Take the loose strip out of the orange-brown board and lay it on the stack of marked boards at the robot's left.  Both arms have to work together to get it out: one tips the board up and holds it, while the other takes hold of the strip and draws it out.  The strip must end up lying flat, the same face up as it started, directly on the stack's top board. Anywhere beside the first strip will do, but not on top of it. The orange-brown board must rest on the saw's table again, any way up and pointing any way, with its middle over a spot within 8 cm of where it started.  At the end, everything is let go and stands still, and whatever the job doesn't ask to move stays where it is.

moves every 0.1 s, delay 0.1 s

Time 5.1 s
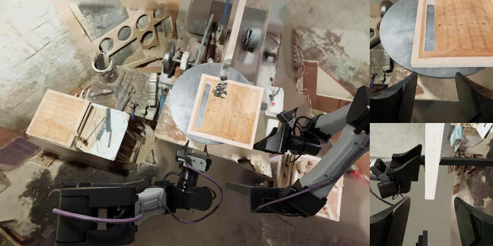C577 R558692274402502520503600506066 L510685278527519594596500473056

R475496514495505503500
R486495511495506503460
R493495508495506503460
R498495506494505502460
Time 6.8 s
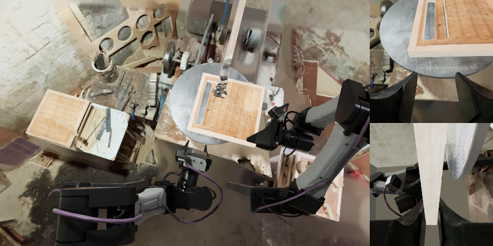C577 R550683278403502522499599487015 L510685278527519594596500473056

R501454515475502507490
R501455516474502507490
R501460515476503507490
R501463515478503506490
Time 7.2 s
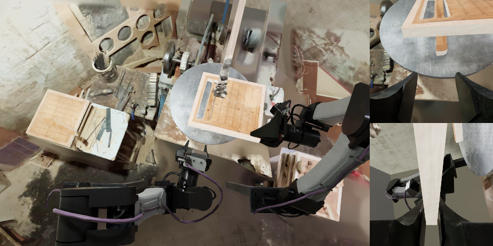C577 R551674281403504522497596471015 L510685278527519594596500473056

R501471513482503506490
R501478510486502505490
R501483508489502505490
R501484508490502505490
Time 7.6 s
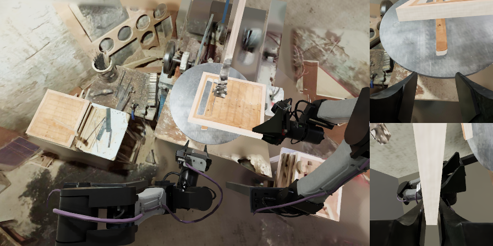C577 R551669283403505522496593463015 L510685278527519594596500473056

R500484508490502505490
R500485507490502505490
R500486507490503505490
R500485507490503505490
